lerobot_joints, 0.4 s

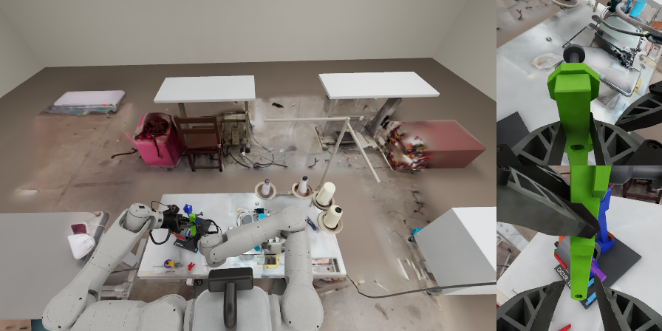R joints -2 -80 -3 -119 133 -4 -72, 344 197 264, 54 49 -68, 45 -86 -25, 32. L joints -18 -4 19 -108 -69 42 -52, 391 210 291, 22 -69 -69, -82 -51 26, 20. Camera -71 -56 1216, 66 -2 -75, -5 -100 -2
{"right_j1.pos": -1.7, "right_j2.pos": -80.0, "right_j3.pos": -3.4, "right_j4.pos": -118.6, "right_j5.pos": 133.2, "right_j6.pos": -3.8, "right_j7.pos": -71.9, "right_grip.pos": 38, "left_j1.pos": -18.2, "left_j2.pos": -3.7, "left_j3.pos": 18.7, "left_j4.pos": -107.6, "left_j5.pos": -68.9, "left_j6.pos": 42.0, "left_j7.pos": -51.7, "left_grip.pos": 24}

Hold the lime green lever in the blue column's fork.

{"right_j1.pos": -2.8, "right_j2.pos": -81.5, "right_j3.pos": -5.3, "right_j4.pos": -114.7, "right_j5.pos": 131.6, "right_j6.pos": -3.2, "right_j7.pos": -69.1, "right_grip.pos": 40, "left_j1.pos": -18.3, "left_j2.pos": -3.7, "left_j3.pos": 18.7, "left_j4.pos": -107.6, "left_j5.pos": -68.8, "left_j6.pos": 42.1, "left_j7.pos": -51.7, "left_grip.pos": 8}
